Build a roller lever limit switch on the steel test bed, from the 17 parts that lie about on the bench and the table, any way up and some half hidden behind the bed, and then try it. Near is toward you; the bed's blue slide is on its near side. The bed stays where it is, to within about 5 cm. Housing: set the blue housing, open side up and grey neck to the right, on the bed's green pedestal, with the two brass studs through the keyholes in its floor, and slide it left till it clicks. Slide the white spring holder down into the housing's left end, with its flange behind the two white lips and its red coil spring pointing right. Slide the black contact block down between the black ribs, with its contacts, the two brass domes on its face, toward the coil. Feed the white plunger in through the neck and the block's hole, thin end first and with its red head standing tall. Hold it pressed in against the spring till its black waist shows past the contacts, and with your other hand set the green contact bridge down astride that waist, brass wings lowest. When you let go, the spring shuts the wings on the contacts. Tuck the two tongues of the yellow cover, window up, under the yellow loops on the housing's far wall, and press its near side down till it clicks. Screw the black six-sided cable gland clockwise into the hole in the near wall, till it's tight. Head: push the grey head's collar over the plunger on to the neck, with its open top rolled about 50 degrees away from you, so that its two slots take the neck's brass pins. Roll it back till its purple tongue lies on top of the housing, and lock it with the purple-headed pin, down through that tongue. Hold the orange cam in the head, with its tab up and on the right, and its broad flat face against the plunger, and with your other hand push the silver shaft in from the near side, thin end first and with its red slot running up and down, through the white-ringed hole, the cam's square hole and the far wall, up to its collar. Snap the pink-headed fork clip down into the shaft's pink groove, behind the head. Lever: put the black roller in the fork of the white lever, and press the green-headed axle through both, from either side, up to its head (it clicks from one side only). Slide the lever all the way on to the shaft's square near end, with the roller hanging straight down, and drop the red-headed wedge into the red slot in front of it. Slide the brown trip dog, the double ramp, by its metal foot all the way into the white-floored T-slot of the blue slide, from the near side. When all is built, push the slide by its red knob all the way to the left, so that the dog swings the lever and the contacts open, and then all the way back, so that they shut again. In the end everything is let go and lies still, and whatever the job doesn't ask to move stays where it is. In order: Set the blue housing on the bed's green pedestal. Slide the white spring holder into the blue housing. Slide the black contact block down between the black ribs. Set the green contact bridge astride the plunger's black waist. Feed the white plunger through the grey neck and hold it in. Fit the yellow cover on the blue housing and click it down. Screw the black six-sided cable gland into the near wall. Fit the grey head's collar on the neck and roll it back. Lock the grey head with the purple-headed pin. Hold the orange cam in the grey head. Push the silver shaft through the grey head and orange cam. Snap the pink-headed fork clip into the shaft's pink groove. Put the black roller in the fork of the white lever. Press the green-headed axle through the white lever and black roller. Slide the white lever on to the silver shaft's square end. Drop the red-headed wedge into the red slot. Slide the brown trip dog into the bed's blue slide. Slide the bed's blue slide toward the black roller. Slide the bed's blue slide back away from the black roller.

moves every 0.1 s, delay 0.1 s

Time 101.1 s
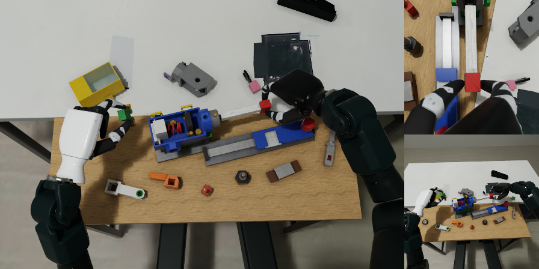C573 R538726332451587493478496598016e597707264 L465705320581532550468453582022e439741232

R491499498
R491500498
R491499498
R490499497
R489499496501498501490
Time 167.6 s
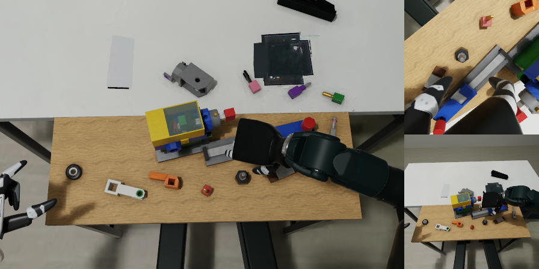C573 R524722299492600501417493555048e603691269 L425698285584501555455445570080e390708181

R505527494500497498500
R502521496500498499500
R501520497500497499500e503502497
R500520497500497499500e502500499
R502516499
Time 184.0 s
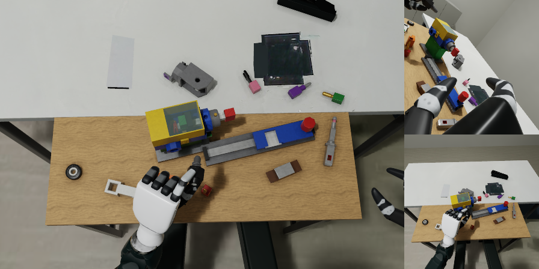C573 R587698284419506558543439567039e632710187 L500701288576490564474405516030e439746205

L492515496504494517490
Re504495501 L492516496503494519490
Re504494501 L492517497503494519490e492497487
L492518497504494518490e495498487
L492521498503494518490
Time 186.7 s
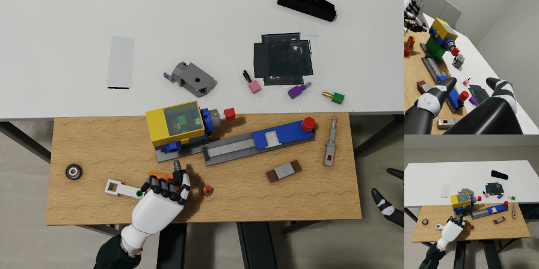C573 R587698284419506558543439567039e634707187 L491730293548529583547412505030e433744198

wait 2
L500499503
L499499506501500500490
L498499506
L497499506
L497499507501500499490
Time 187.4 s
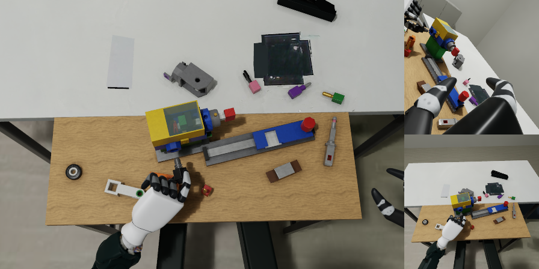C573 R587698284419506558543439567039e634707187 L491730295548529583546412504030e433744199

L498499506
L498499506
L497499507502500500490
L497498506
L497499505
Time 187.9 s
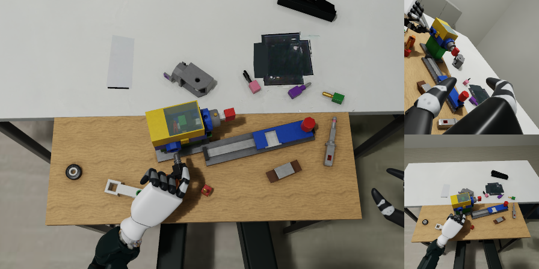C573 R587698284419506558543439567039e634707187 L491729297550527583546411502030e433744202

L498500504
L498500504
L498499504
L498499504
L497499505
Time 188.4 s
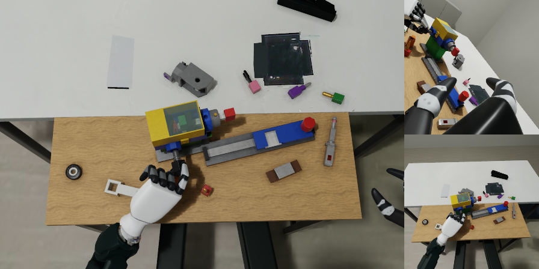C573 R587698284419506558543439567039e634707187 L491730299550527583546411501030e432744204

L497499505
L497499504
L498500504
L498500504
L498500504
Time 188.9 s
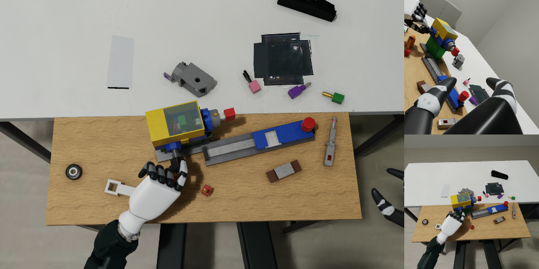C573 R587698284419506558543439567039e634707187 L490729300549526583546411501030e432744205

L497500504
L497500505
L497500507
L498500506
L498500505
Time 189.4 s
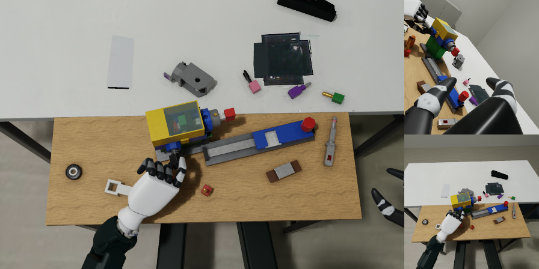C573 R587698284419506558543439567039e634707187 L489729302550526583546411501030e432744207

L497499505
L497499506
L497500505
L497500504
L500500500
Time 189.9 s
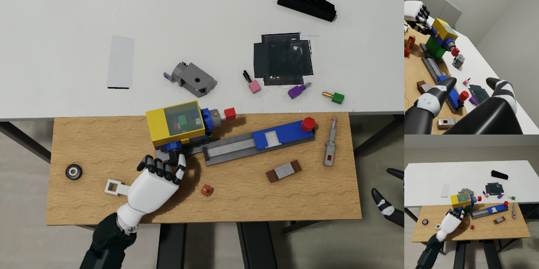C573 R587698284419506558543439567039e634707187 L489729304550526582546411501030e431744209

hold
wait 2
L499501501496503506490
L499501502493506512490
L499500502491508516490
L499499503491508517490
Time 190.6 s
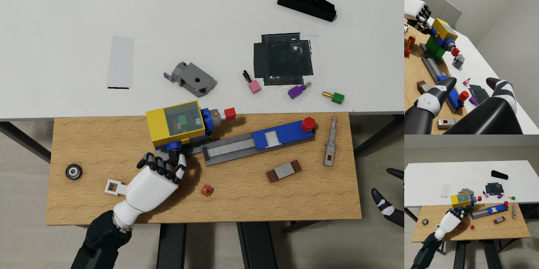C573 R587698284419506558543439567039e634707187 L489729304551536578554416504030e426741211

L499499503492506518490e461476530
L499500503493504519490e463473532
L499500503494503520490
L499500503494502520490
L499500503495501520490e479472536
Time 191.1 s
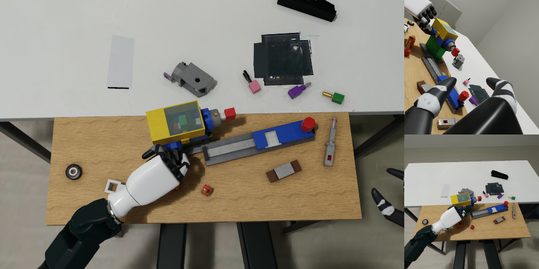C573 R587698284419506558543439567039e634707187 L488729304542560568576436509030e412731224

L499499503496501520490e480468540
L499500503496501521490
L499500503496501521490
L499499503496500520490e491459546
L499500503497501521490
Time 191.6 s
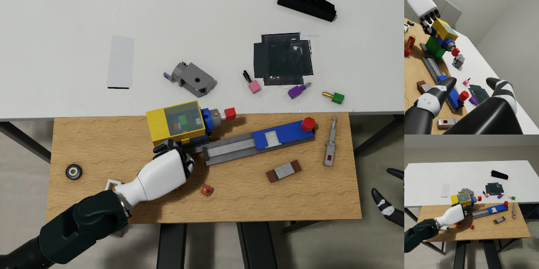C573 R587698284419506558543439567039e634707187 L488730304520576561592464514030e406718242

L499500503497502522490
L499498504497501521490e507455546
L499499503497501521490
L499499503498501521490
L499499503499501521490e521459538
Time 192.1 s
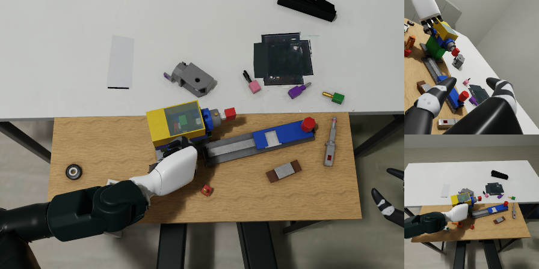C573 R587698284419506558543439567039e634707187 L488730304494583555599497515030e409699262

L499499504499501522490e524458536
L499498504501502522490
L499498503503503521490
L499499503504503520490
L499499503504504520490e531468522
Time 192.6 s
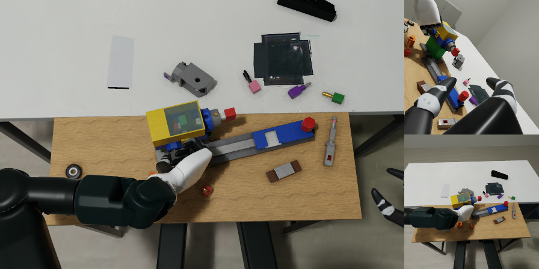C573 R587698284419506558543439567039e634707187 L487730304468576556594530513030e421684276

L499499503501503521490e534465521
L499499503499503522490
L500498504499503521490
L499498504499503521490
L499499504500502514490e528475508
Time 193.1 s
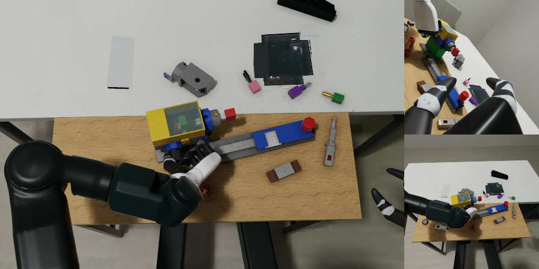C573 R587698284419506558543439567040e634707187 L487729304447563557580559509030e436671284

L500499504501501506490
L500499503
L500500503
L499501502
L499501502
L499501502
L499501502
L499501501
hold
L499501501500500500521e503490501
L499501501500500500521e503490501
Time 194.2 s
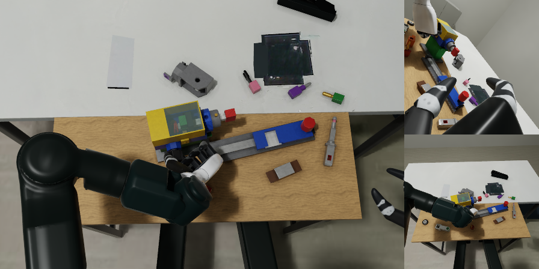C573 R587698284419506558543439567040e634707187 L486729304442559557575566508030e442665286

L499500502500501501516
L499500502501500501505
hold
hold
hold
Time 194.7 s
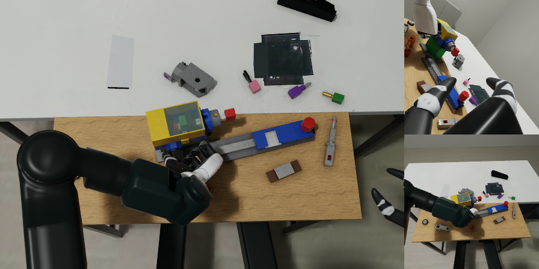C573 R587698284419506558543439567040e634707187 L486730305442558557575566508038e443663286

hold
hold
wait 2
L508492492
L515484485
L515481478496501494509e508471499
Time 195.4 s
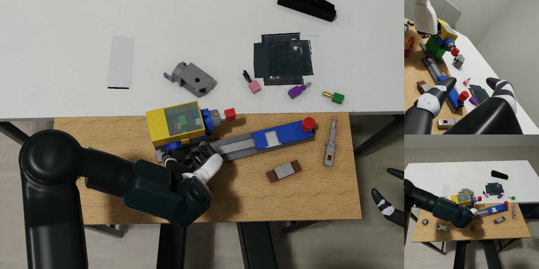C573 R587698284419506558543439567040e634707187 L486729304441558556574567509038e444662286

L511480476493501487509e490467495
L501481480491500484506
L496484483491499483500
L495489485491498482500e458488487
L495492486490498482500e458491485
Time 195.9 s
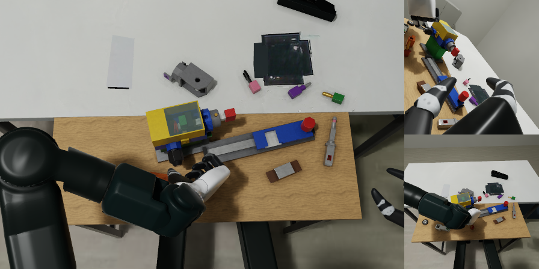C573 R587698284419506558543439567040e634707187 L492721293458577548588548500044e437653284

L493492489491497482500
L493493490491496482500
L494496490491496481500
L494497491491496481500
L494497493492495481500e461512476
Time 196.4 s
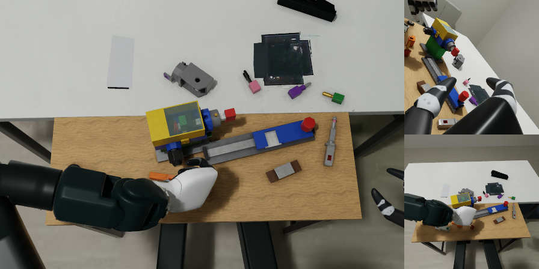C573 R587698284419506558543439567040e634707187 L491718287485593533598517497044e417654276

L493497494493495481500e463513475
L493498494494494481500
L493500494493494481500
L494501494493494481500
L493502495494493482500
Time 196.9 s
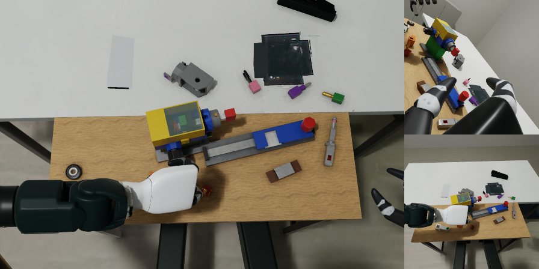C573 R587698284419506558543439567040e634707187 L491716284515596522599483504044e401661265

L492503496495492482500
L493503496496492481500
L493504496496491481500
L493505495496491482500
L494506495497491482500
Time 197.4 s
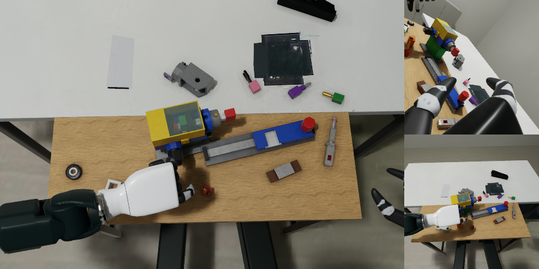C573 R587698284419506558543439567040e634707187 L490715283541589521588455515044e391670254

L494506496498490482500e488539469
L494507497498489483500e491545467
L495508498498488482500
L497508498499488483500
L497509498501488484500
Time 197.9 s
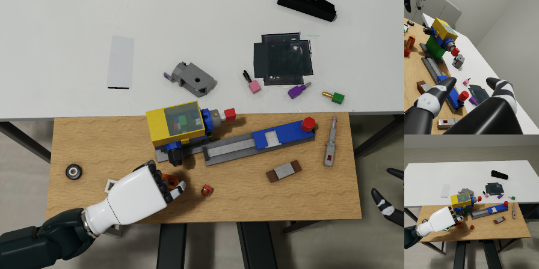C573 R587698284419506558543439567040e634707187 L488715283562572530567431528044e386687241

L497509500502487485500e509553464
L497511502502486485500e516564454
L496513504503484486500
L496515505503483487500
L497515509505483489500
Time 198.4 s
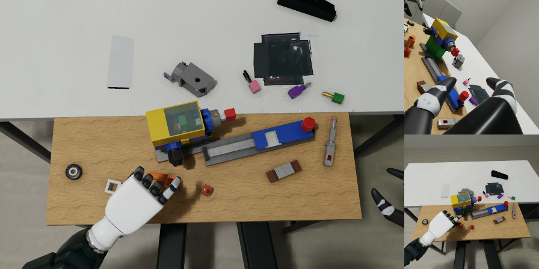C573 R587698284419506558543439567040e634707187 L487717285569552550541415532044e391711226

L497515512506482490500
L497518517507482493500e553550461
L497520521507482494500
L498515514503489496500
L500513513502493498500e533519487
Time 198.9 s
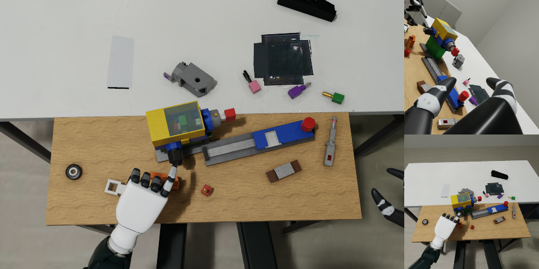C573 R587698284419506558543439567040e634707187 L487724294556534576519406528044e414736208

L499509514504494501500e531516490
L499511516502494500500
L500510513502495499500
L500506509502497500500e523509494
L502503507e524509493
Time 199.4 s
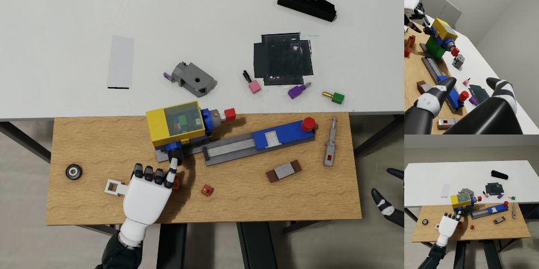C573 R587698284419506558543439567040e634707187 L487728299549530582517405525044e425741205

L501502507
L501503507
L503503507e518505498
L504502507e523506497
L502500506
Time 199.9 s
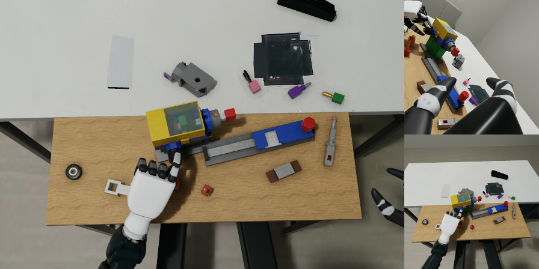C573 R587698284419506558543439567040e634707187 L489729303549529582518404524044e433745204

L499501503
hold
Le504501497
Le504501497
hold
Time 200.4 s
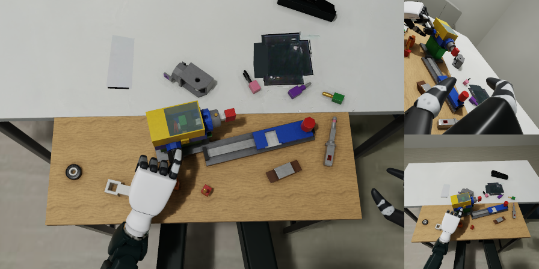C573 R587698284419506558543439567040e634707187 L489729304548529583517404524044e437746204

hold
hold
L500501499500500500460
L500501499500500500460
L500500500500500500476
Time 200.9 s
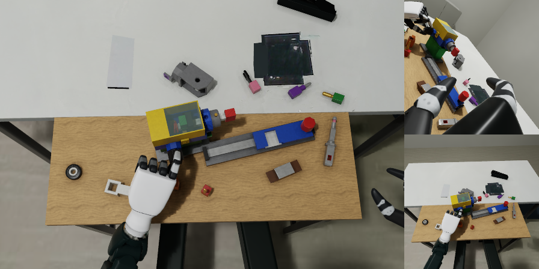C573 R587698284419506558543439567040e634707187 L489729304548529583516404524030e438746203

L500500500500500500476
L500500500500500500476
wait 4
L500500500497504506490
L500500500494507512490
L499500500492509516490
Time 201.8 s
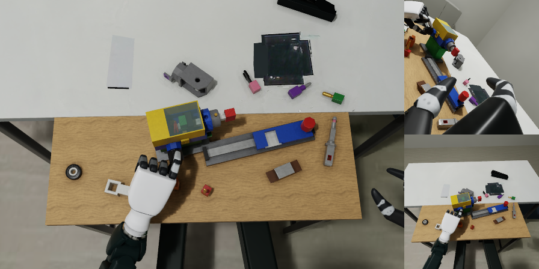C573 R587698284419506558543439567040e634707187 L489729304549533581521406526030e436745204

L500500500492510516490
L501500500492507517490
L501500500493504519490
L501500500494503519490
L501500500494503519490
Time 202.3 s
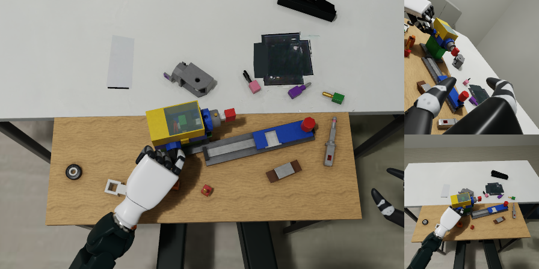C573 R587698284419506558543439567040e634707187 L488729304543556571549420533030e423740214

L501500500494502519490
L501500500495501519490e476477539
L501500500495501518490e476474542
L501501499495502519490
L501500500496502517490
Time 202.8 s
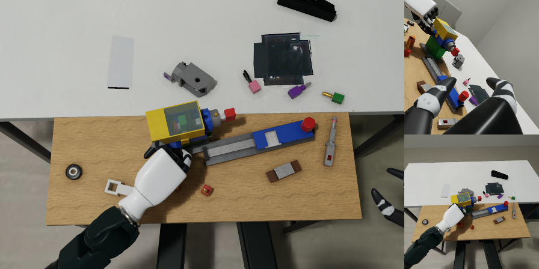C573 R587698284419506558543439567040e634707187 L488729304526571565570439538030e415733228

L501500500496501514490e492478534
L501500500496501512490e491475534
L500500500497501513490
L500500500497501513490
L500500500496501512490e500476532
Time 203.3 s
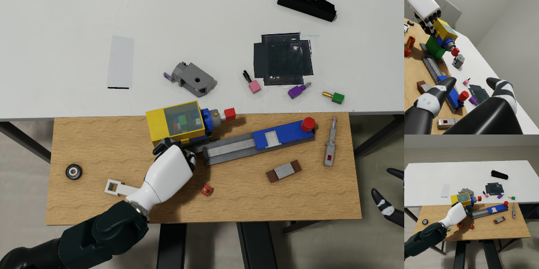C573 R587698284419506558543439567040e634707187 L488729304506579561583462541030e414723244

L501500500496500512490e500472534
L500501500497501513490
L500500500497501513490
L500500500497500513490e507474530
L500500500497500513490e508470531
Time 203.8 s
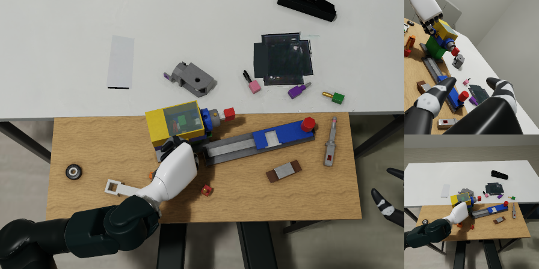C573 R587698284419506558543439567040e634707187 L488729304490582557589482543030e416713257

L500501499496501513490
L500500500496501513490
L499500500496500513490e513472526
L500500500496500513490e513468526
L500501500496501513490
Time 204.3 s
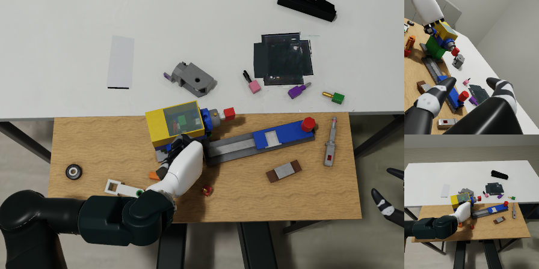C573 R587698284419506558543439567040e634707187 L488729304473581552590503543030e422701270

L499500500497500513490
L499500500497500513490e518448527
L498501499496500514490e522442527
L498500500497501515490
L498500500497501514490
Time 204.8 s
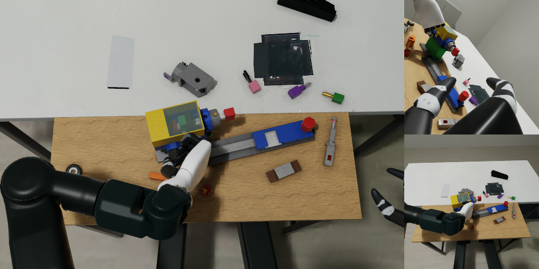C573 R587698284419506558543439567040e634707187 L488729304457576549588523542030e430682280

L499500500496500514490
L499500500496499513490e529465511
L499500500497499513490e529468509
L498500500498500509490
L498500500499500504490
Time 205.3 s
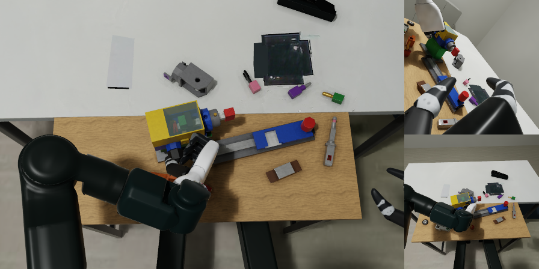C573 R587698284419506558543439567040e634707187 L487729304442568545581542540030e441668286

hold
L498501499
L498501499
L498501499
L498501499
L498501499
L498501499
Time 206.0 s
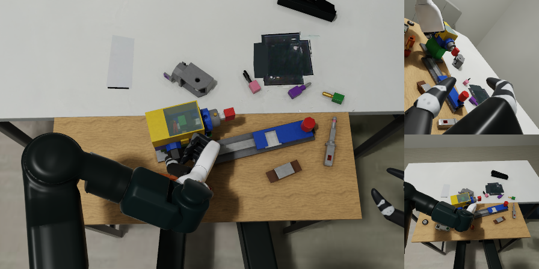C573 R587698284419506558543439567040e634707187 L487729304441567545580544540030e443666286

hold
L499500499500499500526
L499500499500499500526
L499500500500500500515
L501499501501501500505
L502499501
hold
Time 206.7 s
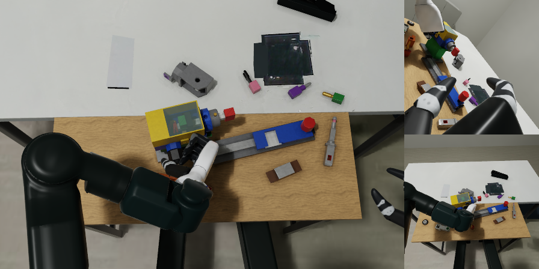C573 R587698284419506558543439567040e634707187 L487729304440567544580545541043e443666286

hold
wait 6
L507492494498502498500
L514483489497504496500
L512480482495505489500
L507481479493505484500e476473494
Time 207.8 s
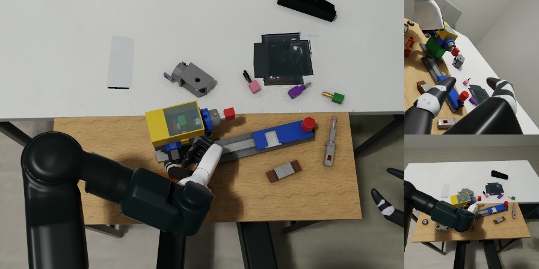C573 R587698284419506558543439567040e634707187 L489727302442569544581544538043e444665286

L498486480491503482500e463476490
L495485485493502482500
L494488487493501481500
L495492486492501481500
L494495488492501481500
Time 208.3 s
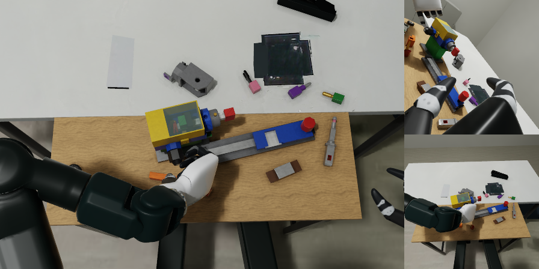C573 R587698284419506558543439567040e634707187 L492720293470587538594521526044e428658282

L494495489492501481500e453521474
L492497490492500481500e455524472
L494498490493499480500
L493499491493498480500
L493499492494498481500
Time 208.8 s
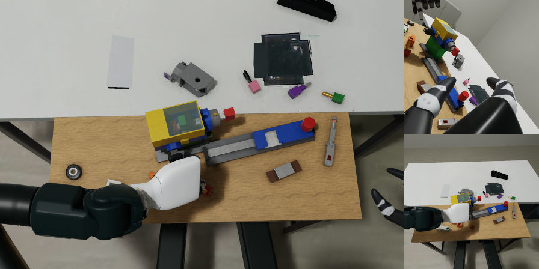C573 R587698284419506558543439567040e634707187 L491717288502596528597492521044e407666270

L493500494494497481500
L493500495495497480500e472526466
L493501496496495480500e475529465
L492503496496495480500
L493504496496495480500
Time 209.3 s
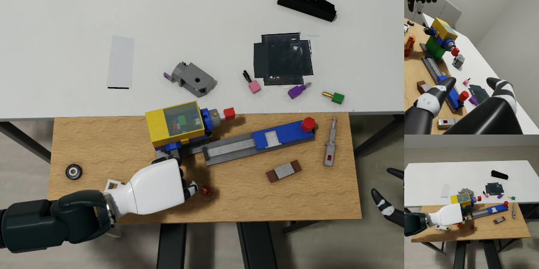C573 R587698284419506558543439567040e634707187 L491715284538590520587458524044e393677255

L492505498496493481500
L493505498497492481500
L494505497498493481500e493535466
L494506498499492482500e496540465
L494507499499491481500
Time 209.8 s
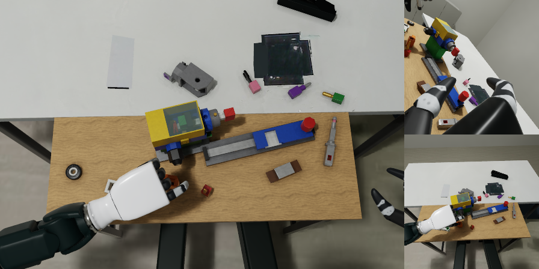C573 R587698284419506558543439567040e634707187 L489714283564573523566432532044e387690241

L496507498499490481500
L496507500500489482500
L497507500502489482500e515549461
L496508501503488483500e521553457
L496510502502486483500
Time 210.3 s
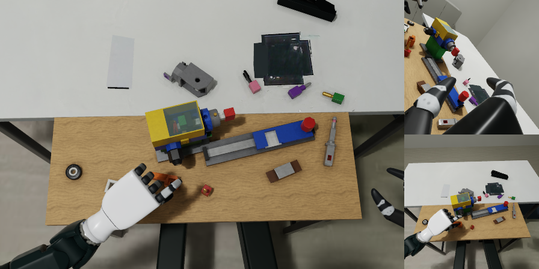C573 R587698284419506558543439567041e634707187 L488715284578550537537415537044e390708226

L496510504502485484500
L497510506504485486500e536545463
L497510508505484488500e543546461
L496512511506482488500
L496513513507482490500
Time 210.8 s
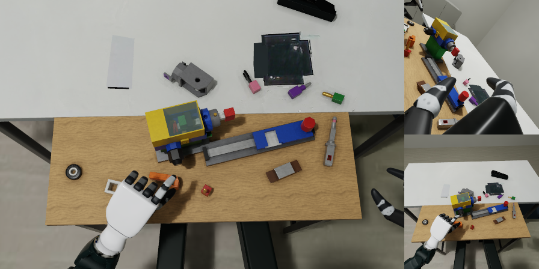C573 R587698284419506558543439567041e634707187 L487718287575527560507406533044e406729210

L498518519507482493500
L499519523507482496500e559530485
L498513517504488497500e547522486
L499510514501492497500
L498509515503493499500
